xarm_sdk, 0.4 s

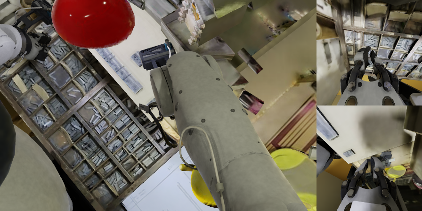R 363 -69 129, 2 3 -100, 91 -42 0, 6. L 245 318 -60, 34 3 -94, 8 -100 0, 1. Camera 231 -146 952, 13 13 -98, 73 -68 0
right.set_servo_cartesian([362.7, -68.9, 129.0, 179.7, -1.8, 65.4])
right.set_gripper_position(43)
left.set_servo_cartesian([244.7, 318.0, -60.5, -179.8, -20.2, 4.5])
left.set_gripper_position(9)

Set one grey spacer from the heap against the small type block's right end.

right.set_servo_cartesian([353.3, -72.4, 129.1, 179.9, -1.8, 65.4])
right.set_gripper_position(38)
left.set_servo_cartesian([245.0, 317.8, -60.4, -179.7, -20.3, 4.5])
left.set_gripper_position(1)
